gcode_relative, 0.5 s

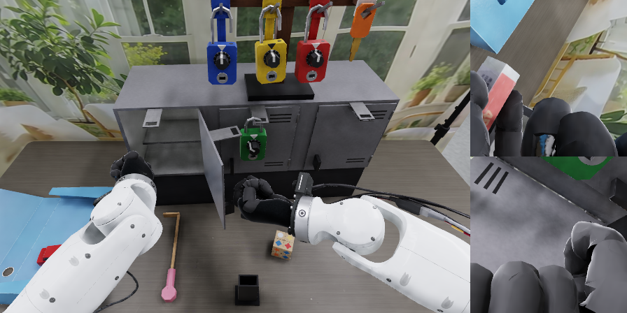R 475 -34 239, 96 16 -21, 16 -99 0, 0, tips -18 -150 191, -13 -144 183, -16 -120 109, -5 -119 103, 9 -115 89. L 515 248 171, 7 51 -86, 99 10 14, 17, tips -28 159 176, -15 172 172, -9 140 101, 4 137 77, 16 137 66. Camera 78 -9 697, 73 0 -69, 0 -100 0

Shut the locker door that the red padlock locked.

T2 G91 G1 X-7.5 Y71.5 Z-20.4 A0.2 B-0.2 C4.1 S0.0
